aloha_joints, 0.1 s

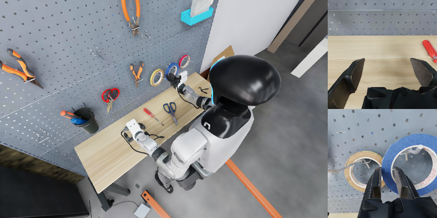R joints -35 -8 5 47 31 -33 11, 428 -137 209, 98 12 18, 16 -96 -24, 21. L joints -8 10 8 0 -5 29 -6, 325 204 85, 85 2 -53, 2 -100 0, 82. Camera -74 287 835, 44 -34 -83, -61 -79 0
[-0.146, 0.180, 0.139, 0.006, -0.096, 0.506, -0.104, 1.00, -0.616, -0.133, 0.096, 0.820, 0.535, -0.580, 0.201, 0.26]

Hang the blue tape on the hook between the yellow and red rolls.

[-0.146, 0.180, 0.139, 0.006, -0.096, 0.506, -0.104, 1.00, -0.618, -0.129, 0.095, 0.831, 0.537, -0.583, 0.192, 0.00]
